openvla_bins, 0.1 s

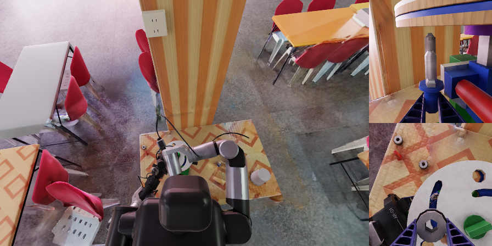R -113 200 1043, -23 4 97, 88 -42 23, 32. L -124 252 1198, 49 -83 26, 87 44 -24, 16. Camera 1314, -2 -48 -88

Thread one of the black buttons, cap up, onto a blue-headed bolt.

128 128 129 128 128 128 0 128 128 128 128 128 128 0
